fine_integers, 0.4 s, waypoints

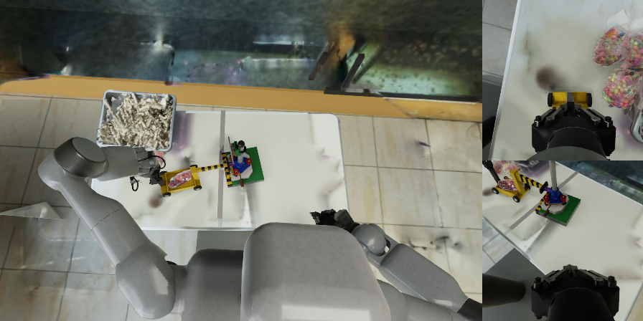R 251 -230 241, 36 34 -87, 68 -73 -1, 0. L 385 411 101, -1 3 -100, 96 28 0, 14. Camera 70 47 1388, 32 0 -95, 5 -100 1
25085,-22963,24060,-26662,-10439,-7001,0,38468,41088,10131,-18754,-24951,-277,1396

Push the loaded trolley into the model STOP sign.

25078,-22973,24042,-26671,-10417,-6984,0,40031,35625,10120,-18859,-25013,-163,0
